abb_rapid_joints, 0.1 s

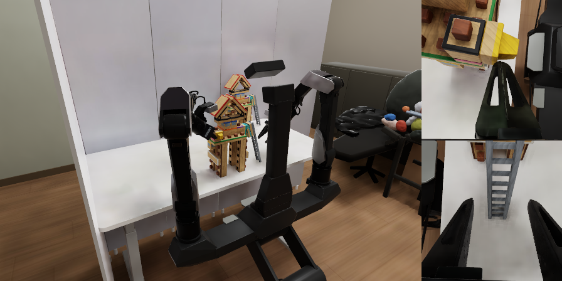R joints 8 92 -42 23 52 -73, 214 -170 117, 3 81 -59, 100 -4 0, 50. L joints -29 73 -54 34 -37 42, 160 134 211, 10 -77 -64, -99 -13 0, 0. Camera -638 602 613, 79 -45 -41, -49 -87 0
T_ROB_R: MoveAbsJ [7.9,92.0,-42.0,22.7,52.0,-72.6], vmax, fine, tool0;
T_ROB_R: g_MoveTo 50.0;
T_ROB_L: MoveAbsJ [-28.5,72.6,-54.4,34.4,-37.1,42.1], vmax, fine, tool0;
T_ROB_L: g_MoveTo 0.0;

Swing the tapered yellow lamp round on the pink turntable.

T_ROB_R: g_MoveTo 51.8;
T_ROB_L: MoveAbsJ [-30.4,72.5,-53.9,33.1,-36.4,40.5], vmax, fine, tool0;
